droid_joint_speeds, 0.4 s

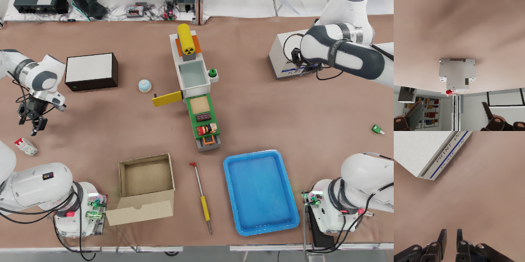R joints -32 -13 46 -134 10 125 47, 468 -392 254, 0 0 -100, -61 -79 0, 15. L joints 18 20 -5 -133 45 103 19, 288 776 103, -67 53 -52, -62 -79 -1, 78. Camera -86 18 1053, 35 1 -94, -1 -100 -1

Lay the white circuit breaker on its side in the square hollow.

[0.00, 0.00, 0.00, 0.00, 0.00, 0.00, 0.00, 0.83, 0.02, 0.00, -0.01, 0.00, 0.01, 0.00, 0.00, 0.07]
